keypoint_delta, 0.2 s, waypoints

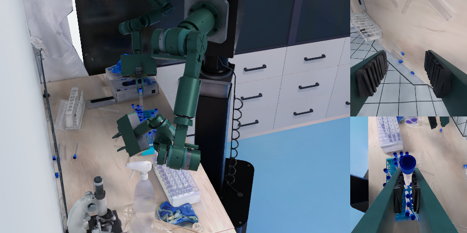R -148 1118 1633, 7 76 -64, -99 0 -11, 11. L -226 1201 1400, -55 72 42, 36 66 -66, 48. Base. Head 12 65. Camera 1352, 0 61 80, 100 0 0

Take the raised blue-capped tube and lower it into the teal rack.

R511500530495502501517502502 L468499483545519496506524485 B500500500 E500500
